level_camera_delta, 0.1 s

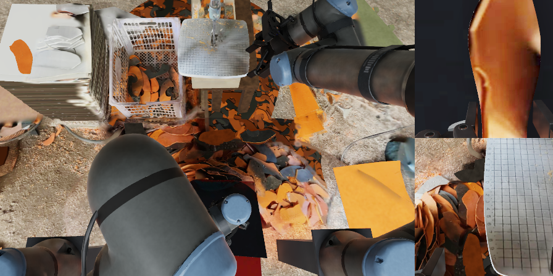R 136 701 512, -61 79 1, 1 0 100, 88. L 82 987 62, 0 100 -1, -85 0 53, 48. Camera 758, 1 94 35, 100 -1 0

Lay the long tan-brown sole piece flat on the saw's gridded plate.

R500500500500500500500 L507492523500488500489
